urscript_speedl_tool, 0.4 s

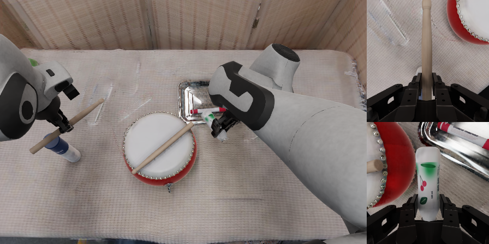R 110 757 290, -33 92 -20, 79 39 48, 34. L -328 642 266, 0 100 -1, 68 -1 -74, 16. Camera 873, -1 92 39, 100 1 0

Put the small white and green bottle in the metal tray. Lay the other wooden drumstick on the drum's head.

speedl(in_tool([0.071, 0.074, -0.013, 0.00, -0.22, -0.56]), a=5) # right
rq_move(255) # right
speedl(in_tool([0.101, 0.097, 0.008, 0.00, 0.00, 0.00]), a=5) # left
rq_move(254) # left
